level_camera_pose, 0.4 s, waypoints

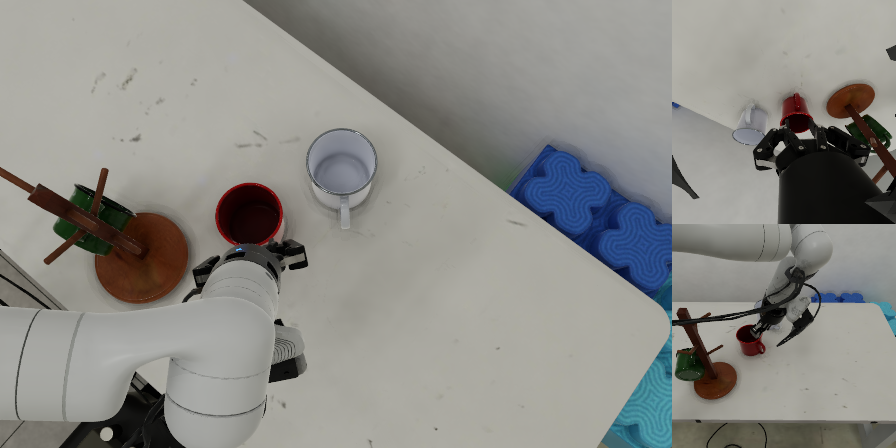R -113 744 145, -8 90 42, -98 1 -21, 46. Camera 885, 0 97 24, 100 0 0
R472686286492590542402501479046

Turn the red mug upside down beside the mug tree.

R471704282492590542402500480047
